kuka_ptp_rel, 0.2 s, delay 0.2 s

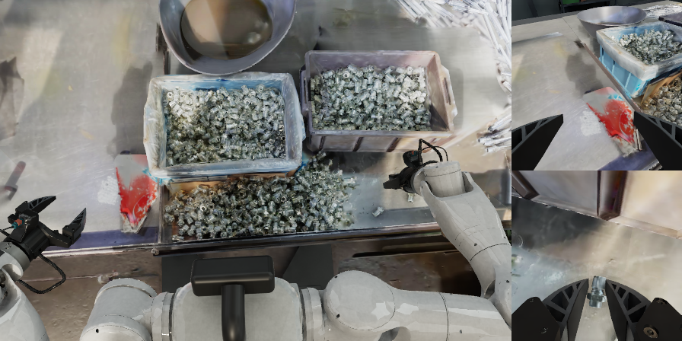R joints -28 8 2 -104 80 42 7, 352 -453 30, 36 9 -93, 21 -98 -1, 20. L joints 131 -63 -167 -130 -17 48 -81, 258 406 229, 75 -32 -58, -40 -91 -2, 90. Camera 17 -37 1169, 32 -1 -95, -4 -100 -1

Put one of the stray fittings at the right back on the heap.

R: PTP_REL {A1 0.70, A2 1.20, A3 1.17, A4 -0.98, A5 -0.05, A6 1.76, A7 0.75}
R: GRIP(0.0)
